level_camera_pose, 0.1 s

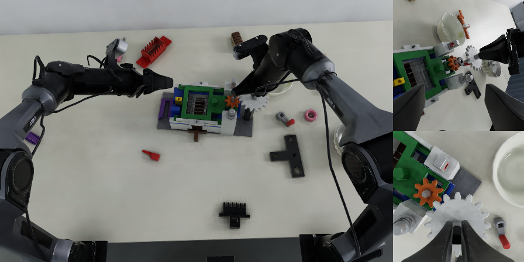R 135 669 400, -13 98 17, 89 4 46, 9. L -98 612 389, 84 48 25, 54 -74 -40, 60. Camera 830, -2 92 40, 100 2 0
R534667350487598517589504546009 L475653347584548525554426460060

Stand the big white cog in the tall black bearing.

R533669351488598518589503546000 L475653347584548525554426459060
